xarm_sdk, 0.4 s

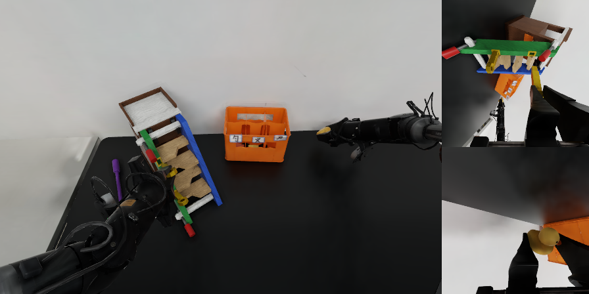R 566 -288 58, 57 52 -63, -66 75 1, 47. L 303 165 226, 88 -14 -45, 47 32 82, 13. Camera 27 36 628, 65 3 -76, -1 -100 -4
right.set_servo_cartesian([565.8, -287.9, 58.0, 178.7, 50.7, -139.6])
right.set_gripper_position(398)
left.set_servo_cartesian([302.7, 165.2, 226.1, 118.6, 20.3, 91.4])
left.set_gripper_position(114)

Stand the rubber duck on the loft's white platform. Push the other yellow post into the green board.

right.set_servo_cartesian([565.8, -287.9, 58.0, 178.9, 50.8, -139.5])
right.set_gripper_position(360)
left.set_servo_cartesian([313.0, 169.3, 216.9, 119.1, 20.0, 91.3])
left.set_gripper_position(75)
